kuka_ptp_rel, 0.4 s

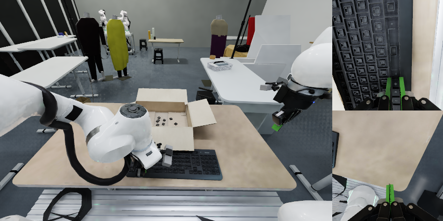R joints -1 -44 -9 -148 -6 104 -24, 314 -474 214, 0 0 -100, 34 -94 0, 0. L joints -38 -11 -20 -153 -1 143 38, 234 68 25, 5 0 -100, -100 3 -5, 14. Camera -53 -23 574, 79 -1 -61, 0 -100 2

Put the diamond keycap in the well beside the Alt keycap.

R: GRIP(0.4)
L: PTP_REL {A1 -0.02, A2 -1.24, A3 -0.04, A4 0.19, A5 -0.49, A6 -1.30, A7 0.42}
L: GRIP(29.4)
